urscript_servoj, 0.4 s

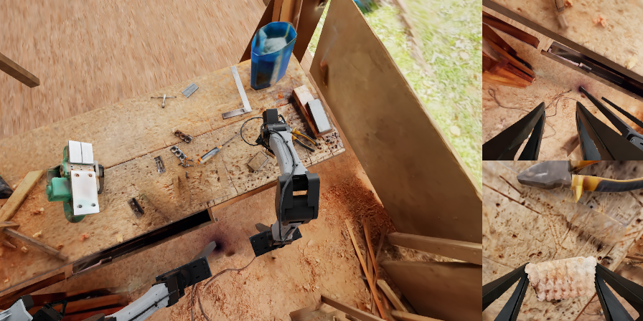R joints -17 110 78 -51 10 42, 357 -336 62, 8 -20 -98, -86 -51 4, 88. L joints 84 107 90 -65 14 58, 81 575 132, 26 11 -96, 43 -90 1, 44. Camera 141 -98 871, 25 -10 -96, -37 -93 0
servoj([-0.2888, 1.9116, 1.3613, -0.8821, 0.1716, 0.7353]) # right
rq_move(27) # right
servoj([1.4690, 1.8652, 1.5633, -1.1262, 0.2492, 1.0088]) # left
rq_move(139) # left

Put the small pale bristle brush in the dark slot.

servoj([0.0352, 1.6695, 1.1840, -0.9016, 0.1770, 0.8687]) # right
rq_move(133) # right
rq_move(140) # left
